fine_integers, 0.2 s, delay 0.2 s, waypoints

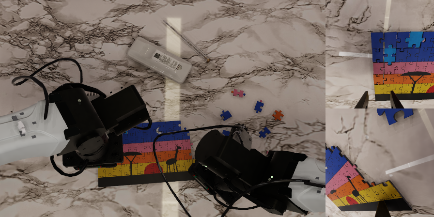R 154 -83 17, 20 44 -87, -54 -69 -48, 0. L 175 104 41, 0 -1 -100, 10 -100 1, 28. Camera -2 -4 859, 32 -1 -95, 2 -100 2
15421,-8252,1652,-25063,8187,-738,0,17454,10411,4093,31241,1515,-46,2794

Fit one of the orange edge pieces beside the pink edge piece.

15596,-9268,978,-25371,8477,-967,0,17522,10233,4652,31030,1454,8,2794
